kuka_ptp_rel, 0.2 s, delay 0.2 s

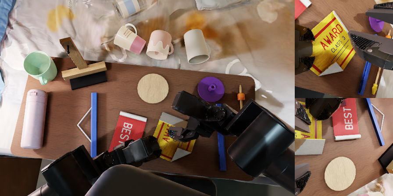R joints -21 -41 48 -137 -12 76 32, 313 -48 150, 15 48 -86, 96 -28 1, 63. L joints 17 37 -39 -135 -1 49 -17, 222 2 87, 32 -60 -73, -88 -47 0, 0. Camera 164 24 925, 26 3 -97, 10 -99 0

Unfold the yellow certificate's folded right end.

R: PTP_REL {A1 -0.36, A2 0.20, A3 0.84, A4 3.77, A5 0.62, A6 -3.30, A7 0.31}
R: GRIP(62.1)
L: PTP_REL {A1 -0.01, A2 0.02, A3 0.05, A4 -0.18, A5 0.03, A6 0.21, A7 -0.04}
